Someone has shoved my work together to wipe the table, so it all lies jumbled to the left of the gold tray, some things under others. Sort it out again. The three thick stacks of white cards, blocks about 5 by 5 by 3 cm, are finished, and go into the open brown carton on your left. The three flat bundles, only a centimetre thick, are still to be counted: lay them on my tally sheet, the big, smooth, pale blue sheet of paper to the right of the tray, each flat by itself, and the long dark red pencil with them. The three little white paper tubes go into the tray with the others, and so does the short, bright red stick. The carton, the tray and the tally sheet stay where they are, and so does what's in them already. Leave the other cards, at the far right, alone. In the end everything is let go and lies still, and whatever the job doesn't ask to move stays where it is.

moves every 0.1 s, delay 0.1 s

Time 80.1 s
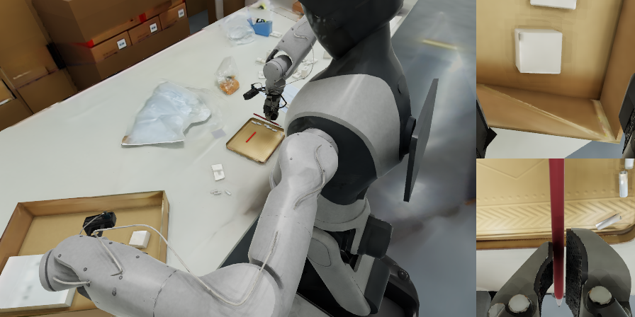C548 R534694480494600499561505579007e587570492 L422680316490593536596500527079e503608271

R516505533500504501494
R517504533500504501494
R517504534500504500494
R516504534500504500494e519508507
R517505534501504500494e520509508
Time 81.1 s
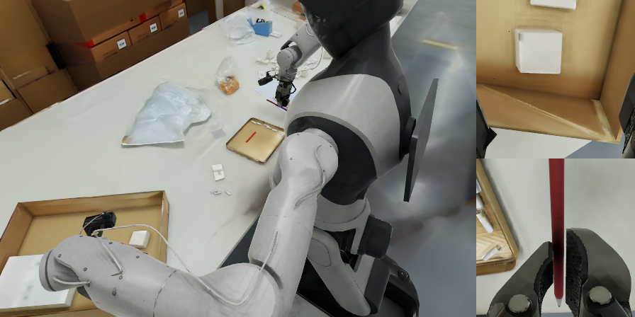C548 R551699512493600500569505572007e602574497 L422680316490593536596500527079e503608271

R518505534501504500494e514511506
R518505533501503500494e514512506
R516505532500503501494
R517505533500503500494
R519506533500503499494
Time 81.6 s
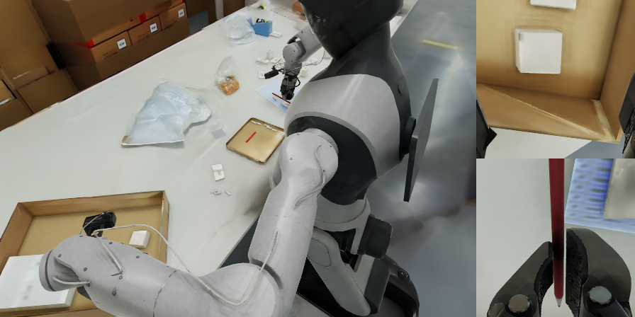C548 R559701528493600500572505569007e607579500 L422680316490593536596500527079e503608271

R519506534
R519507534500502500494
R519509533e507518507
R519512531e505520508
R510508518
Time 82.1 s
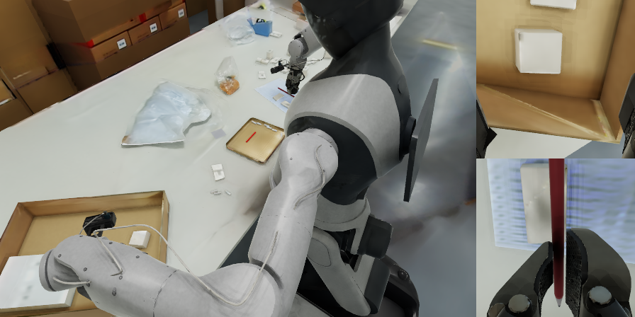C548 R567704544493600500574505567007e609585502 L422680316490593536596500527079e503608271

R508511514
R507514515
R510516515
R507510508
R504510504
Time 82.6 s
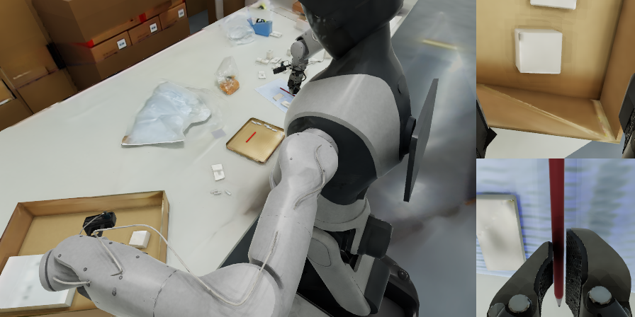C548 R571710552493600500574505567007e608592505 L422680316490593536596500527079e503608271

R502511504
R502512503
R501509503
R501508502
R501507503
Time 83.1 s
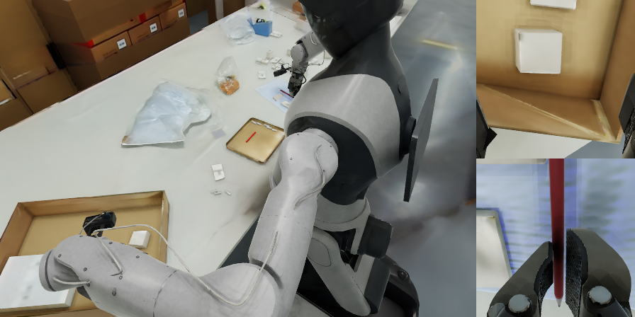C548 R572714553493600500574505567007e606595506 L422680316490593536596500527079e503608271

R501507502
R501507502
R500505502
R500502501
hold
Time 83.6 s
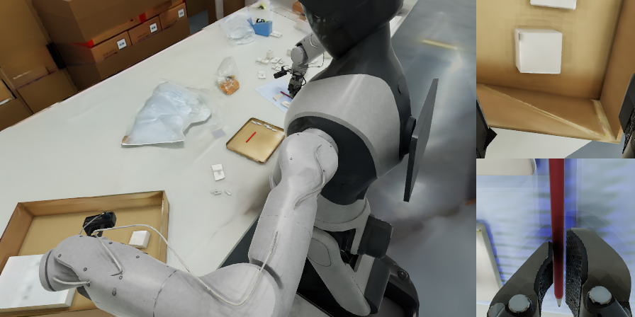C548 R573717554493600500574505567007e605598506 L422680316490593536596500527079e503608271

hold
hold
R499500500500500500540
R499499500500500500540
R496479495501499500540
R493460489501498500535
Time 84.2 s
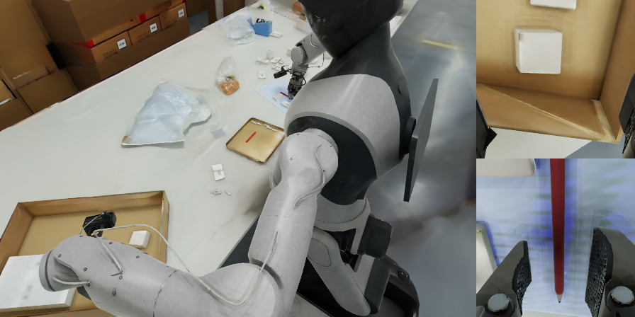C548 R573716554494600500574505567041e605596506 L422680316490593536596500527079e503608271

R484458482501493502522
R480466475501488502511
R481475472501487501500e512479491
R482478474502488501500e512483491
R482480473501488501500
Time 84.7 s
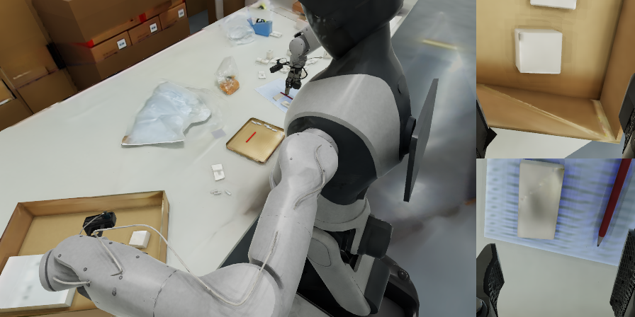C548 R566700543492600501563504578070e611583501 L422680316490593536596500527079e503608271

R483480474501487501500
R484479475502487501500
R484480475502487501500
R484481474501486501500
R483481474501485501500e505489492
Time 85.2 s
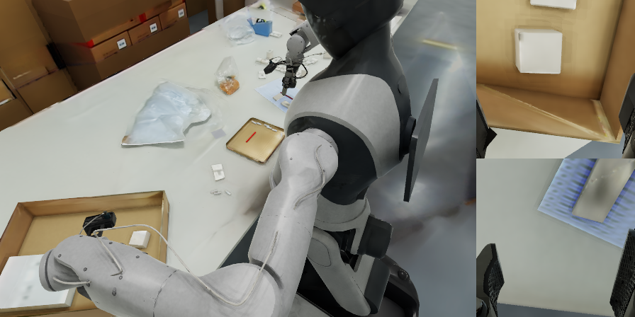C548 R557690528490600501541503591070e613575497 L422680316490593536596500527079e503608271

R482484473501485502500e505492494
R481487471501485502500
R482493470501485502500
R480496470501485502500
R481500469501484501500
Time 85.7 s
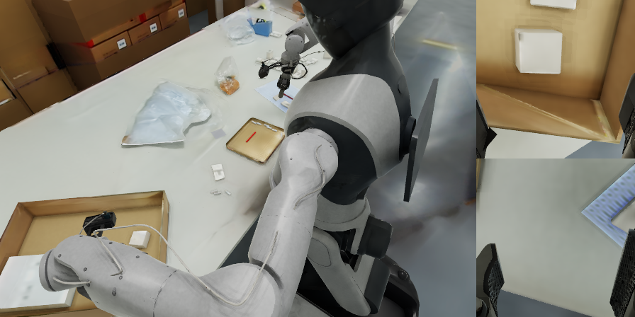C548 R549685516487599500519502598070e613571494 L422680316490593536596500527079e503608271

R482503469501484501500
R483505468501484501500e491503504
R482505469500484501500e490505504
R481504468500484502500
R482504469500483502500
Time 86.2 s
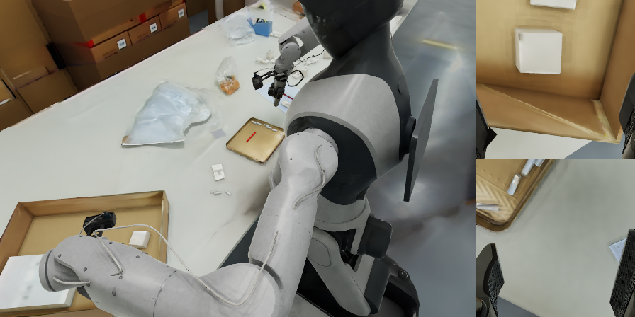C548 R539686500484599498491500600070e607571495 L422680316490593536596500527079e503608271

R483504468500483501500
R483505469500483501500
R482505468500483501500e482505503
R483505468500483501500e482506503
R483505468500483502500
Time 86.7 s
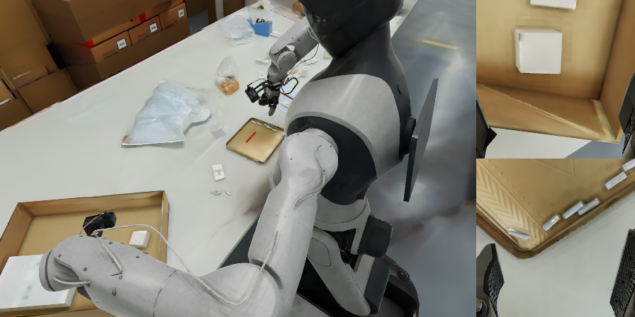C548 R530688485483598494462499592070e598572496 L422680316490593536596500527079e503608271

R482505468500483502500
R483504468499483501500
R482504469499483501500
R482505470500484502500e477508500
R482505469500483502500e477510500
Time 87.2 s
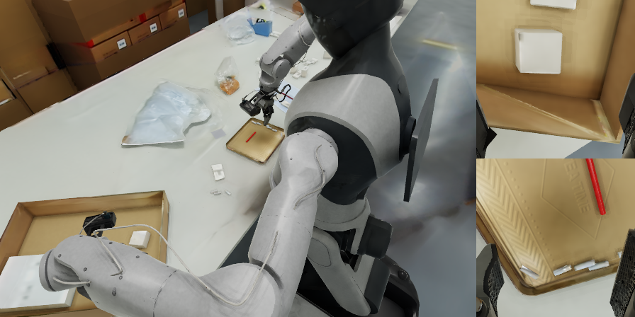C548 R521690469482598488436498577070e587573494 L422680316490593536596500527079e503608271

R482505468499483501500
R481504469499484501500
R482504470499484501500
R482505469499483501500
R481505469499484501500e475513495
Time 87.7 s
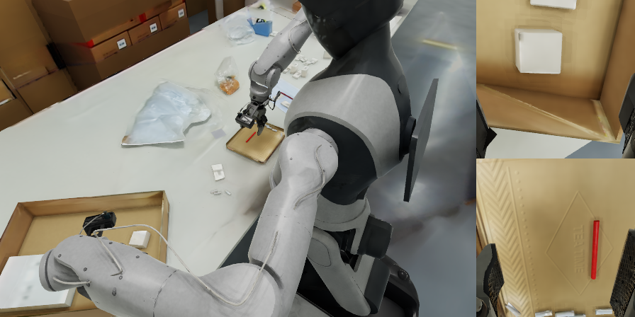C548 R512691454484597481417497555070e574577492 L422680316490593536596500527079e503608271

R481505469499484502500e476515495
R481505469498484502500
R482504468498485501500
R481504469499485501500
R481504469499485501500
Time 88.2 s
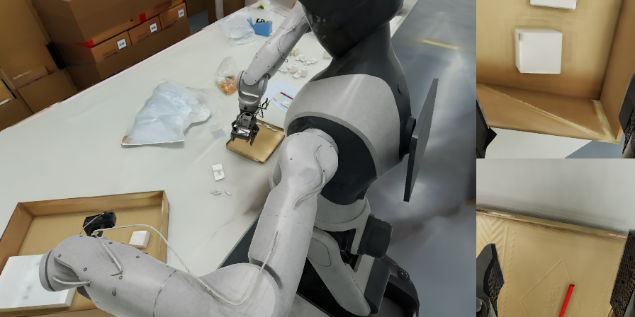C548 R503693439488596474405496530070e562582488 L422680316490593536596500527079e503608271

R481505468499485501500e476518489
R481505468499485501500e477520489
R482505467498486500500
R481504468498487500500
R481504469498487501500
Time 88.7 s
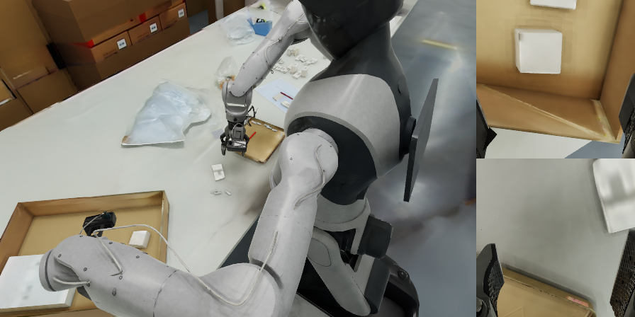C548 R494695423494595470400495505070e550589480 L422680316490593536596500527079e503608271

R481505468498487501500
R482505468498487501500
R481504467499488501500
R482504470499490500500
R485504474499491500500
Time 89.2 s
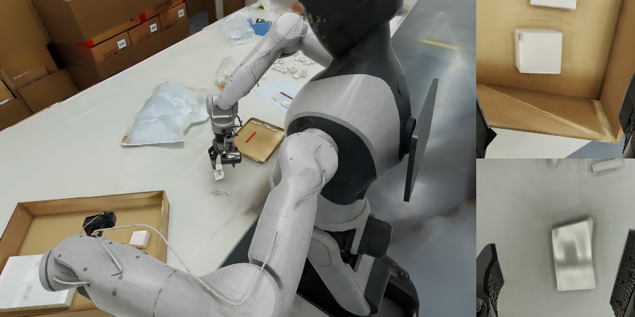C548 R485697408500594467402494482070e541597470 L422680316490593536596500527079e503608271

R488503479499493500500
R493502487499496500500
R494502490499497500500
R494502491500497500500
R494501489500497500500
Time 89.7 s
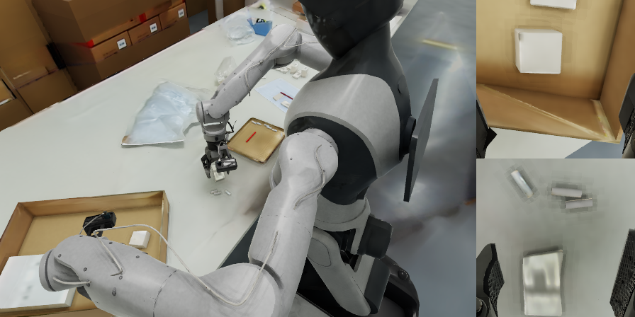C548 R480698401504594466404494473070e536602462 L422680316490593536596500527079e503608271

R496501491499497500500
R496501493
R496501494500498500500e497499490
R496501493e496498488
R496501495501498501500
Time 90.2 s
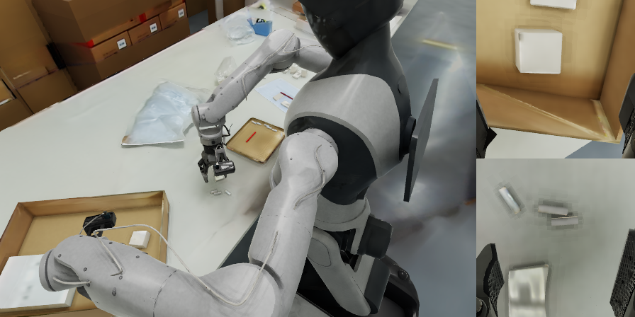C548 R479698397505593465405494469070e534604458 L422680316490593536596500527079e503608271

R497501497
R499501498
R500501499
hold
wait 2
R498510504506499502469
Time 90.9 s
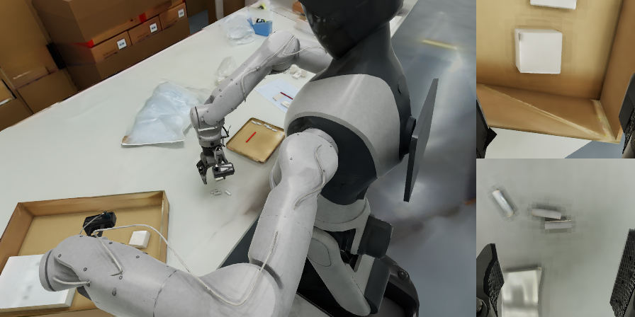C548 R478698396505594465406493468070e534604455 L422680316490593536596500527079e503608271

R497519508512499504469
R498523508515500505480
R499521507515500505500
R500521504514499505500
R500520502512499504500e497515489
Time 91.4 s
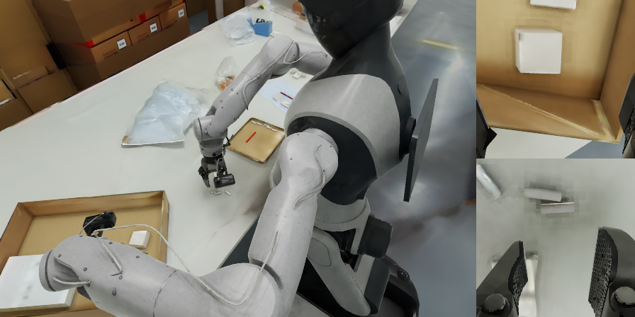C548 R476707400497599486406493467039e532604449 L422680316490593536596500527079e503608271

R501517500509499503500e498519495
R501514497
R500511497
R500509499
R500508500e501515504
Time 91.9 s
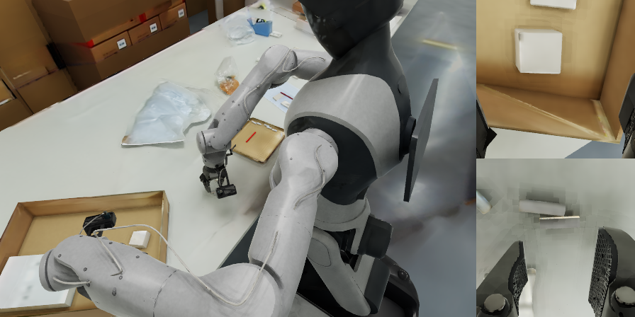C548 R476715400493600496407493465039e531610446 L422680316490593536596500527079e503608271

R500508500e501517506
R500508499
R500507500
R500505500
R500503500
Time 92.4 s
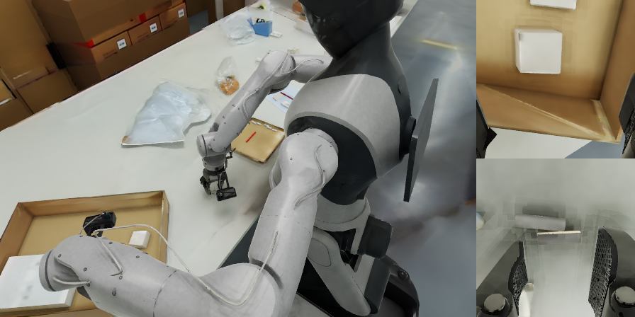C548 R476718400493600496407493465039e531616447 L422680316490593536596500527079e503608271

Re501505502
Re501504502
hold
hold
hold
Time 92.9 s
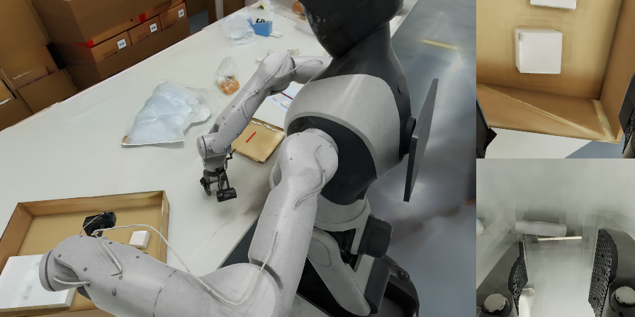C548 R476719399493600496407493465039e532617447 L422680316490593536596500527079e503608271

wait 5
R500500500500500500461
R500500500500500500461
R500500500500500500475
R500500500500500500478
R500500500500500500478
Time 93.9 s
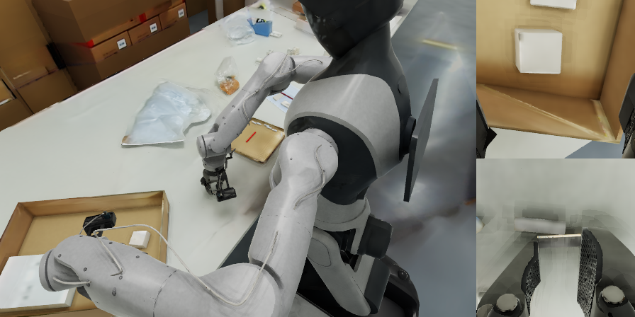C548 R476718400493600496407492465023e532616447 L422680316490593536596500527079e503608271

R500500500500500500478
R500490500
R500480500
R499471500
R499467501
R499464501e502483510
R499464501e503484510
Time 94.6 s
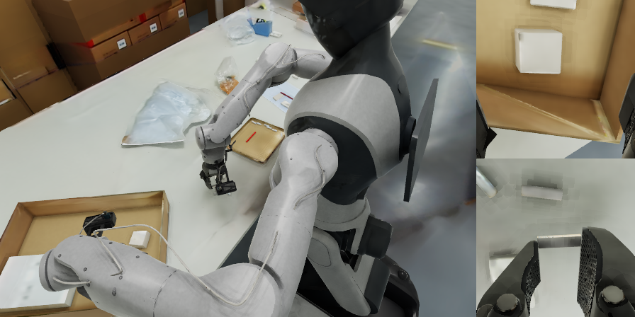C548 R476707400494600497407493465023e532610450 L422680316490593536596500527079e503608271

R499478499
R499492500
hold
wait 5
R509501511500504500490
R518502522500508500490
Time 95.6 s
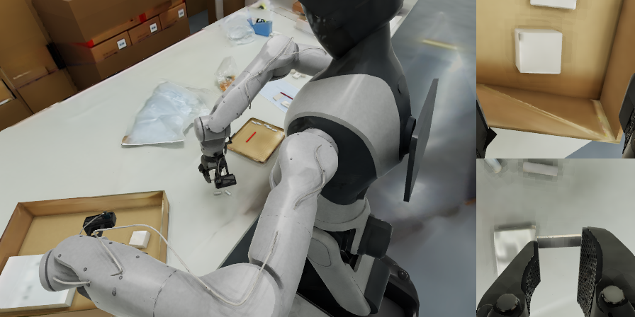C548 R476700400493600496406492466023e533606453 L422680316490593536596500527079e503608271

R523502531500510499490
R523502531500510499490
R523502531501510500490
R524502530501511500490e516499532
R524501529500512500490e517501533
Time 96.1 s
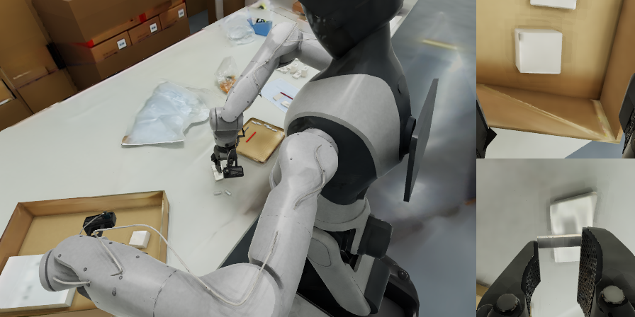C548 R487701414493600498402492483023e538601467 L422680316490593536596500527079e503608271

R524502527498512499490
R524502528499512499490
R523502530500513500490
R524502529500513500490
R524502529500513500490
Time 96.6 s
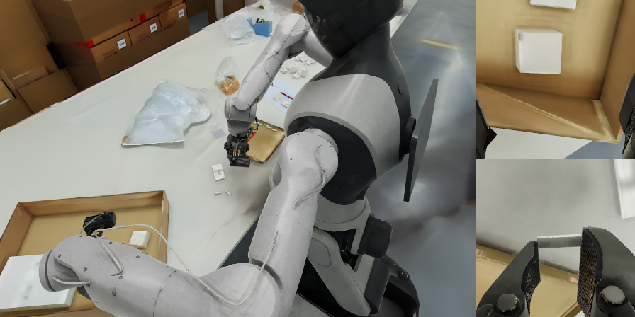C548 R498702428492600499400492506023e548601481 L422680316490593536596500527079e503608271

R524502529500513500490e525505527
R524502529500513499490e527507527
R524503527499513499490
R524502527499513500490
R525502529500513500490
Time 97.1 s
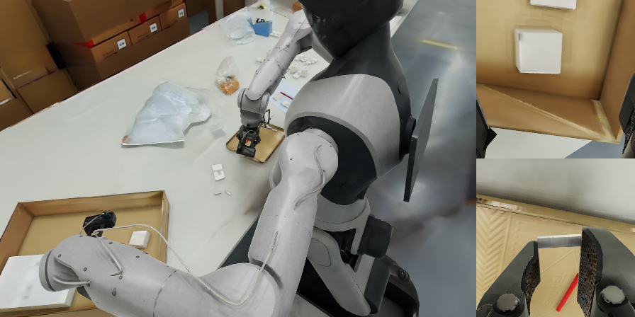C548 R510703442493600501404493528023e560602493 L422680316490593536596500527079e503608271

R524502529500513500490
R523502529500512500490
R523502530500511500490e535507518
R523505529500511500490e536510517
R524508527499511500490
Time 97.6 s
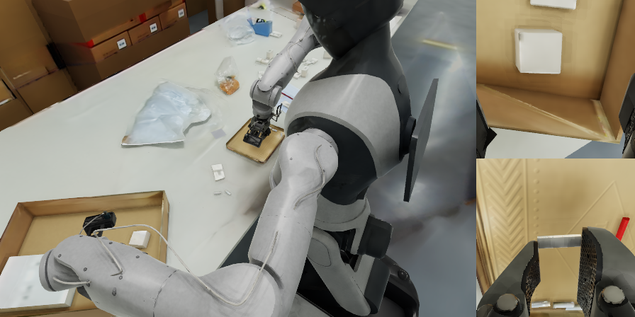C548 R521704456493600503412492547023e575602502 L422680316490593536596500527079e503608271

R515506516500506499490
R511510513500503500490
R510513513500502501490
R514515513500503499490
R508509507
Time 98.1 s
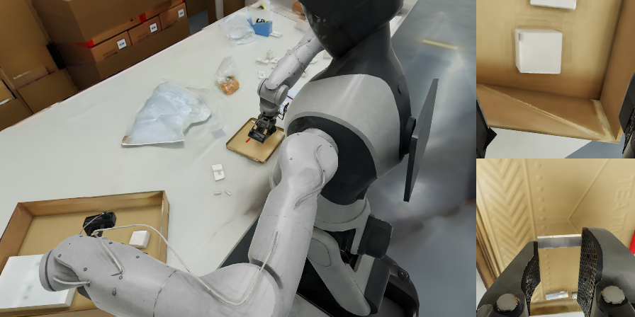C548 R528709465493600503417492555023e585605505 L422680316490593536596500527079e503608271

R504509503
R502511503
R503512503e503510501
R502510503e504509501
R502508501
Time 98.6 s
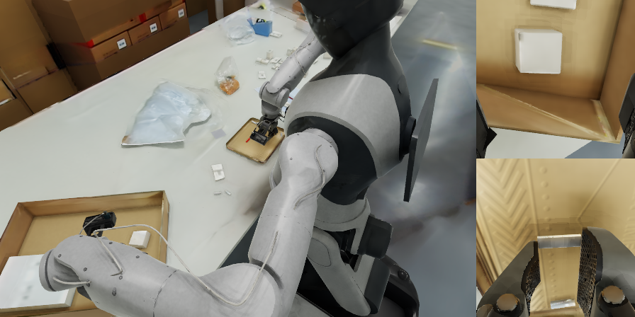C548 R530713467494600503417493556023e586608506 L422680316490593536596500527079e503608271

R501507501
R501507501
R502507502
R501506501
R501503501
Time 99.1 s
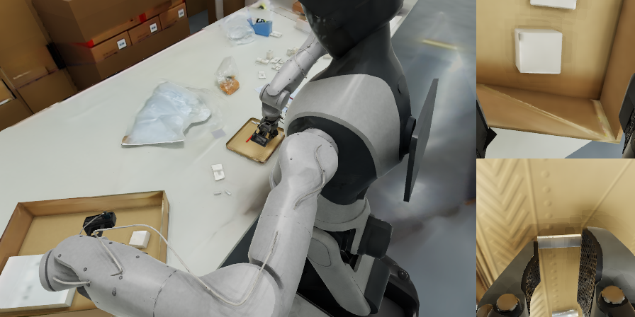C548 R531716468494600503417493556023e587610506 L422680316490593536596500527079e503608271

hold
hold
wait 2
R500500500500500500540
R500500500500500500540
R496481495499501500540
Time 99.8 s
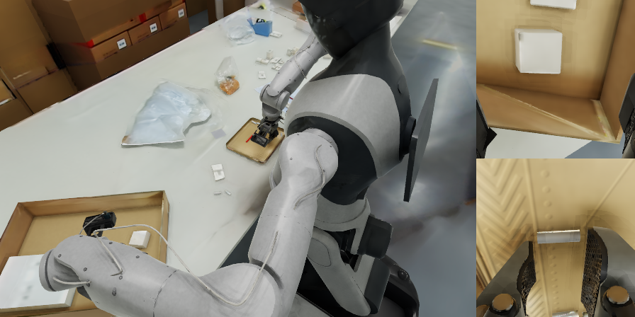C548 R531717468494600503417493556039e586610506 L422680316490593536596500527079e503608271

R493462491499501500521
R482459483499503503507
R477467477498506503500
R477478474497507502500
R477484475497507502500e481505495
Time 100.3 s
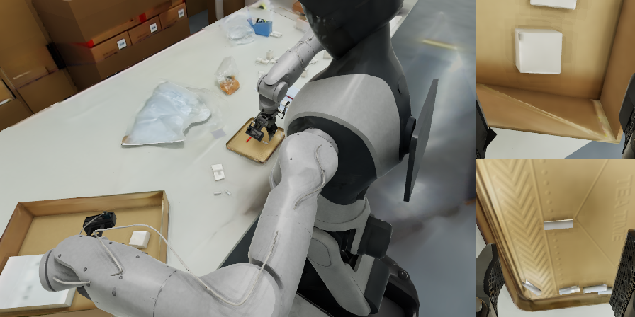C548 R526703460493600500422494562069e584605505 L422680316490593536596500527079e503608271

R478490474497507502500e480509495
R479493471497507502500
R479496471497507502500
R478498471497507502500
R478500471497508502500
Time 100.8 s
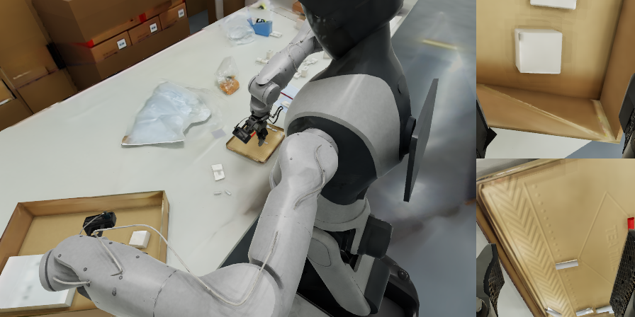C548 R515699448489599497432495573069e574608502 L422680316490593536596500527079e503608271

R478500470497508503500
R479500470496508503500e479516489
R479500470496508503500e480517488
R480500470496508502500
R479500470497508502500
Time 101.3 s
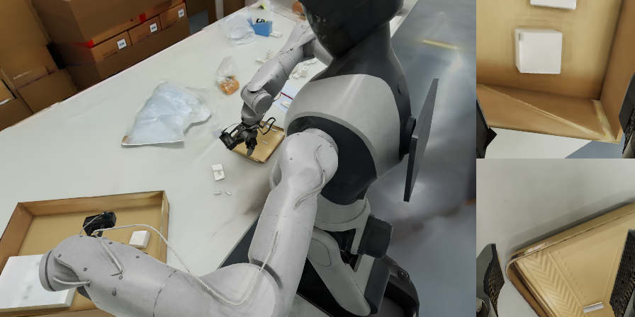C548 R504699435483598494446496584069e563613496 L422680316490593536596500527079e503608271

R478499470497508503500
R479500469497508503500
R480500470497508503500
R479500469497508503500
R479499470497507503500e483517480
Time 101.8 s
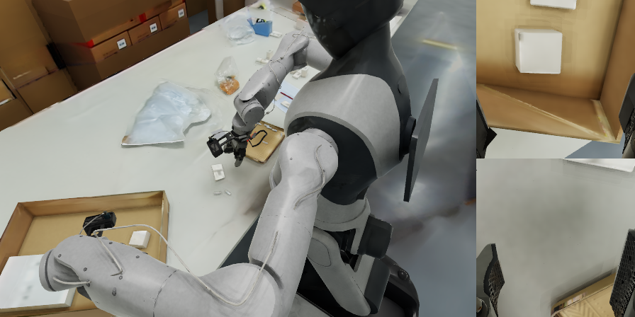C548 R492699420476597493462497592069e552619486 L422680316490593536596500527079e503608271

R479499469497507503500e483517478
R480500469497508503500
R479500469498507503500
R488499480499503502500
R490499482499503502500
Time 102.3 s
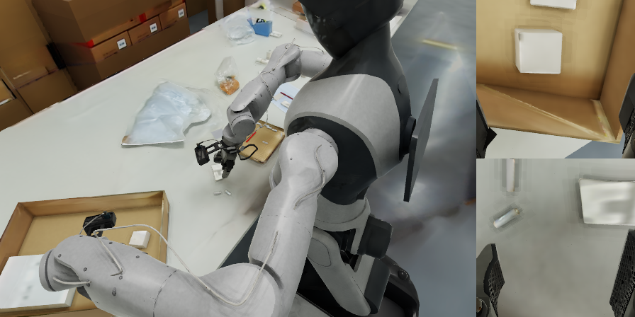C548 R482698407470595493473499596069e544625476 L422680316490593536596500527079e503608271

R487499483499504502500
R487499480498503502500
R492499487
R494500490499502500500
R493499490
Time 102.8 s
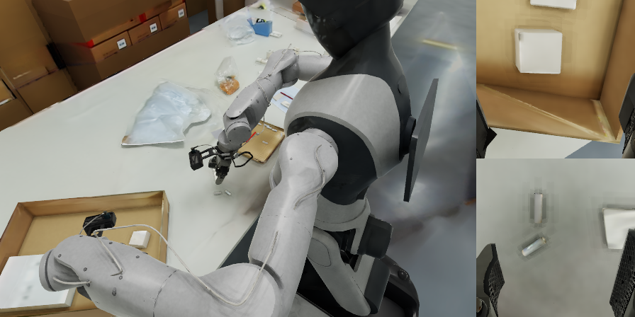C548 R478699402468594493478499598069e541627471 L422680316490593536596500527079e503608271

R494499489500502501500
R496499491
R496500492
R495500493499501500500e499507494
R496499493e499508494
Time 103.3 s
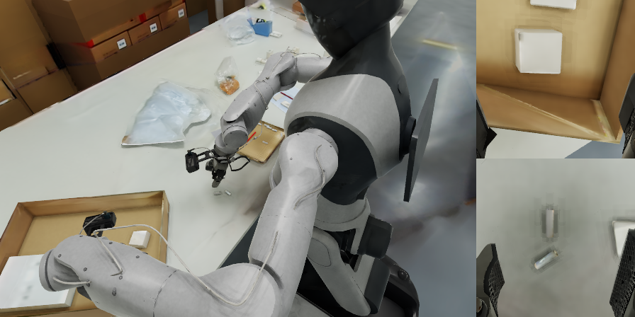C548 R474698398466594495481499598069e539628467 L422680316490593536596500527079e503608271

R497500492499501500500
R498499494
R499499496
R499499498
hold
